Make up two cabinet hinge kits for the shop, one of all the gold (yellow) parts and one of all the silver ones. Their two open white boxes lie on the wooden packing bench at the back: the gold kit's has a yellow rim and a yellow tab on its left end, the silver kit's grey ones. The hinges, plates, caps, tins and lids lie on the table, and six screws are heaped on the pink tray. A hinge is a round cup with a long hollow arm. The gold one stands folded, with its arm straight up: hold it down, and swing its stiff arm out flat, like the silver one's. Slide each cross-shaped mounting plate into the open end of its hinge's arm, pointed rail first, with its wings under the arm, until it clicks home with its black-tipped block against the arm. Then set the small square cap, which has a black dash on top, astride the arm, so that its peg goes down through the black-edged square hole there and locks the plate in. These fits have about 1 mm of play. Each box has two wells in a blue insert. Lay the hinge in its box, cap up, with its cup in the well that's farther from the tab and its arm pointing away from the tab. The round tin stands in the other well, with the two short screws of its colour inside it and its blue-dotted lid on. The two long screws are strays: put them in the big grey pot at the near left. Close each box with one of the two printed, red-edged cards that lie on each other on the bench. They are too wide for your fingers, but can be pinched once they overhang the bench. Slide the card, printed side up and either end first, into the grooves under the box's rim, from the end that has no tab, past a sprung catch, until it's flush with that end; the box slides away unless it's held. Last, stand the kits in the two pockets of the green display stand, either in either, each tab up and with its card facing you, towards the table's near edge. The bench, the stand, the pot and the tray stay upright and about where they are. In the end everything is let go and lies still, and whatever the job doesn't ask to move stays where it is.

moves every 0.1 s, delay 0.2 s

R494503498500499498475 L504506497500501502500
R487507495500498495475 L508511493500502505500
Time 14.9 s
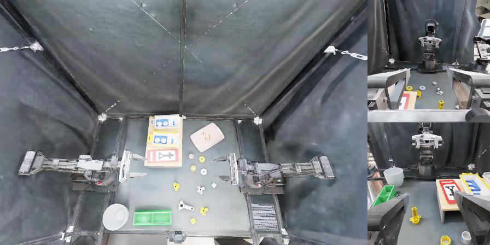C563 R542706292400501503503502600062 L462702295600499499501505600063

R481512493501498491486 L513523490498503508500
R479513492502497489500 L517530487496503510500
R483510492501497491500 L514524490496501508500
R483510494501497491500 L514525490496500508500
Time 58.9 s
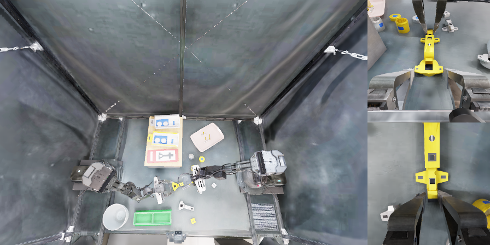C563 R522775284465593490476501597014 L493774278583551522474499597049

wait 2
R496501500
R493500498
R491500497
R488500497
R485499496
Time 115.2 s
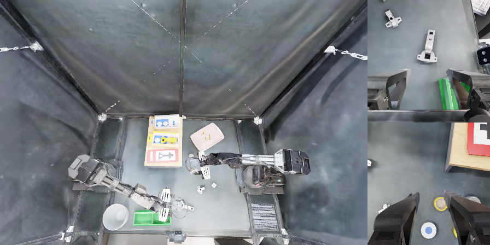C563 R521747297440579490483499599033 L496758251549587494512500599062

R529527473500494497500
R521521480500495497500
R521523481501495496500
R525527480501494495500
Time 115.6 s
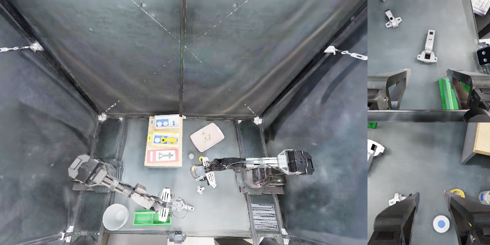C563 R527752289441579487477499597033 L496758251549587494512500599062

R527529476501492495500
R522525482501494495500
R518524487501496495500
R517524490502496495500
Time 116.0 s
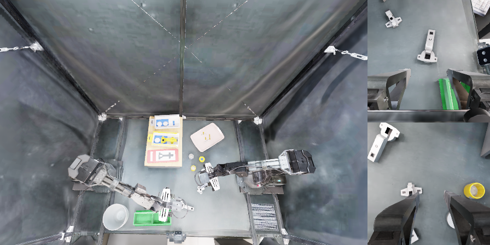C563 R533757282443581483470498595033 L496758251549587494512500599062

R516524491502496494500
R515524492502497494500
R514522494501497494500
R514520495501498495500
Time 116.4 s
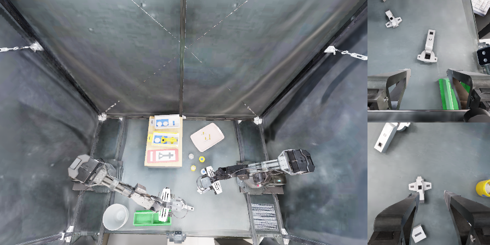C563 R537761278445582482466498594033 L496758251549587494512500599062

R513518497501498495500
R513518497501498495500
R512518497501498495500
R512518497501498495500
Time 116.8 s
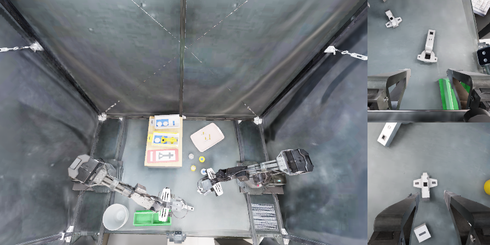C563 R538764276447583481464498593033 L496758251549587494512500599062

R511516498501498495500
R510514499501499495500
R509512500501499496500
R509511501501499496500
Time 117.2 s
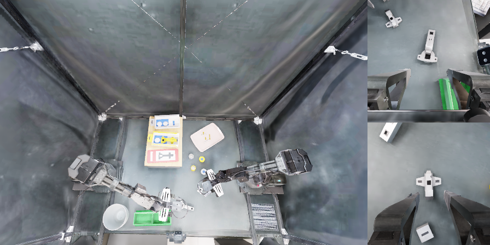C563 R539766275448583481462498593033 L496758251549587494512500599062

R509511501501500496500
R509511501501500496500
R507509501
R504506501
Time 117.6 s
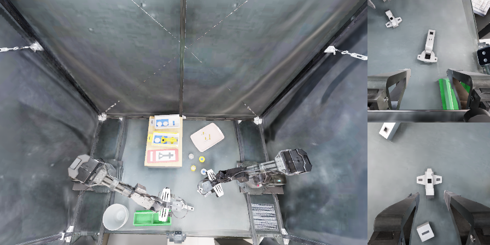C563 R540767275450584481462498592033 L496758251549587494512500599062

R502503501
hold
hold
hold
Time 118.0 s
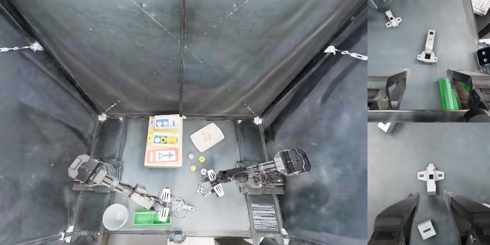C563 R542769275452585481462498592033 L496758251549587494512500599062

R500502500 L501503500
R499504500 L503507500
R497508499500500498500 L506513499
R496511499500500496500 L507520499
R494512498500500496500 L509526499
R491511498500500497500 L511527499
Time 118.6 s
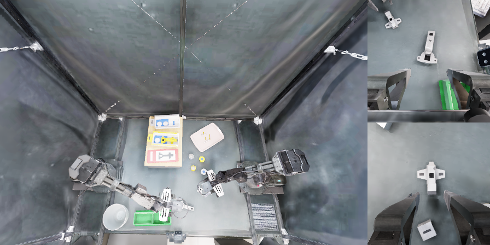C563 R542771275454587482462499592033 L497760251549587493512501599062

R492507498 L509520498
R493501499 L509516498
R493497499 L508515498
R494496499 L508514498
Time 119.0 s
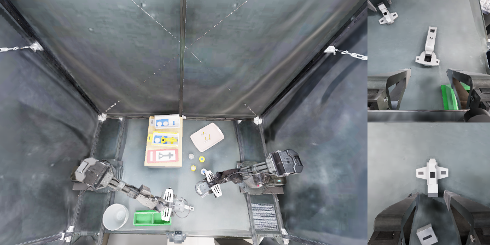C563 R542776275458589482462501592033 L500767251549587494512501599062

R494496499 L507513498
R494496499 L506511499
R495496499 L506510499
R498498499 L507510498
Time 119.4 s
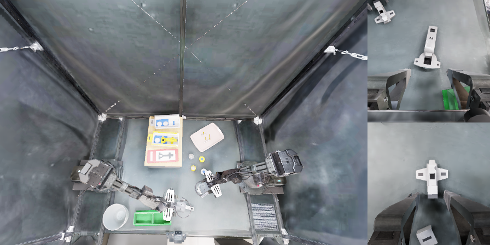C563 R541776275458589482462501592033 L501771251549587494512501599062

L506511498
L505509499
L504506499
L504504499
